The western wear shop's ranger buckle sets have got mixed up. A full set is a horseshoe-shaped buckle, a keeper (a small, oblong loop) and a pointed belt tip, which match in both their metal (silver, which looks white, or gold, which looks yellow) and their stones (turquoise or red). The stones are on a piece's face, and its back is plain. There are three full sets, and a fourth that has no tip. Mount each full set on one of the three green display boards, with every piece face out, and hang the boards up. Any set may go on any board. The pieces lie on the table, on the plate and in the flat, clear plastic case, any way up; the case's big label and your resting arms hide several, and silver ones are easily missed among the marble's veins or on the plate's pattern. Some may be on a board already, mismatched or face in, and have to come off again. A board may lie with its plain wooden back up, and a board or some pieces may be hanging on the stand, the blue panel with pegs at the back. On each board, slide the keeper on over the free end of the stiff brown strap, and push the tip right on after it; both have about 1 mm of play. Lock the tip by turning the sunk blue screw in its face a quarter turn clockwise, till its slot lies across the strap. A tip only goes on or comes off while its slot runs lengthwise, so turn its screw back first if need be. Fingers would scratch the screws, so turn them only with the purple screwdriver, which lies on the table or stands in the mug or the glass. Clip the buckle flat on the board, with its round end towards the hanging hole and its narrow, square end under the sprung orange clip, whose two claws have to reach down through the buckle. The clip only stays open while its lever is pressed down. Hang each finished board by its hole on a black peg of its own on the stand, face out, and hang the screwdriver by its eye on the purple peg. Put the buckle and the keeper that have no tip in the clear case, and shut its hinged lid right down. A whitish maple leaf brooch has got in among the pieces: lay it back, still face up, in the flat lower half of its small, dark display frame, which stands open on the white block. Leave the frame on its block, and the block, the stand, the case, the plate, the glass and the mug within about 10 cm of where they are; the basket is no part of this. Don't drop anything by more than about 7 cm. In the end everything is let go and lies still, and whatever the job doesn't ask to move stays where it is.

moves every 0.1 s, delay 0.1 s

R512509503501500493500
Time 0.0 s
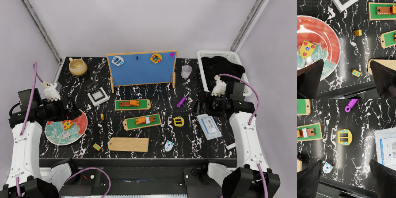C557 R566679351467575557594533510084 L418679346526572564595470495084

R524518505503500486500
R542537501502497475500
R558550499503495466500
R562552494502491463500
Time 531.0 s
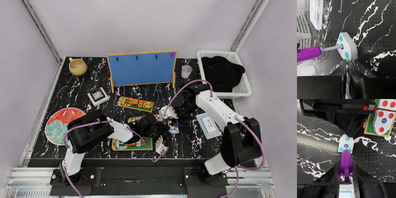C557 R540699341457589486468500595017 L536716341587548509458582461000

R501503500499504500490 L494514495497500505500
R500499499499508500490 L494514495497500505500
R500496497499512499490 L494515496497500505500
R500490496498512499490 L494514496497500505500
R501483495498511499490 L494514496497500505500
R500480496500509500490 L494514495497500505500
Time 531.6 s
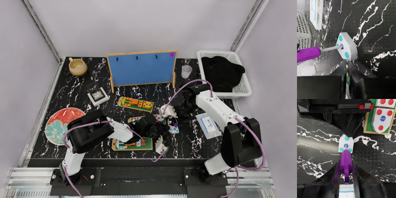C557 R540699341457589487474501596017 L536716341587548509458582461000

R499478499502508500490 L494514495497500505500
R499482497501506501490 L494515495497500505500
R499487496500505501490 L493514496497500505500
R499490495499504501490 L493514496497500505500
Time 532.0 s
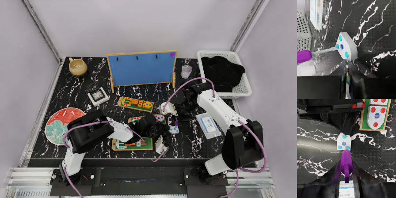C557 R540696342457590491478499598017 L536716341587548509458582461000

R499491495499503501490 L494514495497500505500
R499491495500503501490 L494514495497500505500
R499492496500503501490 L494514495497500505500
R499492496 L493514496497500505500
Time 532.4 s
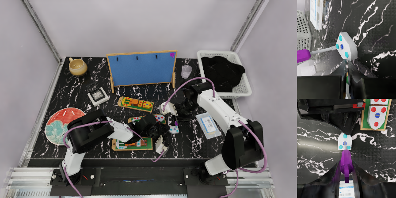C557 R540695342457590491479500598017 L536716341587548509458582461000

R498494497 L493514496497500505500
R498497498 L494514495497500505500
R498499499 L494514495497500505500
L494514496497500505500
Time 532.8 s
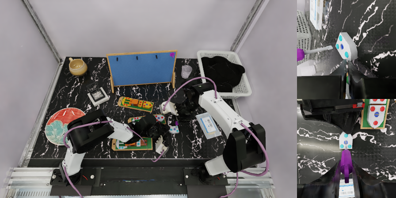C557 R540693341456590492481499598017 L536716341587548509458582461000

L494514496497500505500
R500495501500500500490 L495509497498500504500
R501490502 L497504498498500503500
R503485525503510497490 L496497499498500503500
R506484547506519495490 L496489500498499503500
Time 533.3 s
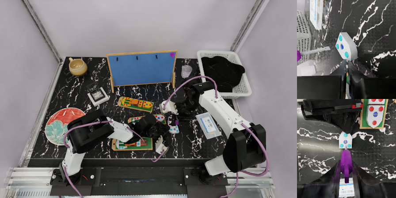C557 R540691342456590493482499598017 L536716341587548509458582461000

R510487569507530494490 L497478501499499501500
R516494582507538494490 L498467502500499500500
R521497590507545496490 L502463504502500496500
R523495593509548498490 L507457506505500493500
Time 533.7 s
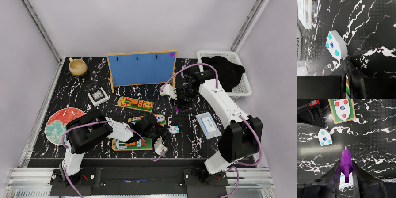C557 R542685360459591509507493599016 L533719340583556506452576457000

R525493595510550500490 L511458509506500491500
R527492596511551502490 L512459509506500490500
R530492596513552505490 L514457510507500489500
R533493595514553508490 L514457511507500489500
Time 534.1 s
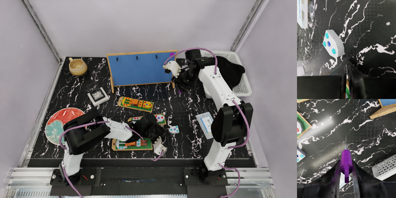C557 R548681386468589533551486585017 L531719339581558505450574456000

R537493594516554511490 L514459510507500489500
R539491594518554513490 L511468508506500491500
R541490592519553515490 L507482506504500494500
R543490589520552517490 L503495503502500497500
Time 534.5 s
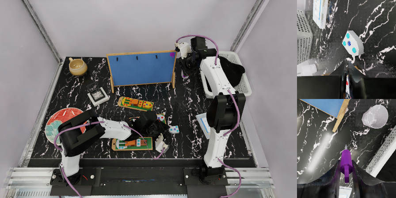C557 R557678411482581555586486549017 L534709341586551508456580459000

R536493571518543516490
R530497555514534515490 L500502501
R519499534510522509490 L500503500
R512496526509514505490 L499505499
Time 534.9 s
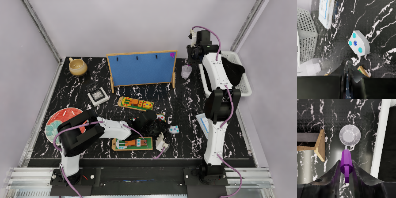C557 R566677429494573568599497512017 L535707342587549509458582461000

R508497519507508501490 L499505499
R508498517507506499490 L499505499
R508498516506504498490 L499505499
R508500516506504498490 L499505498
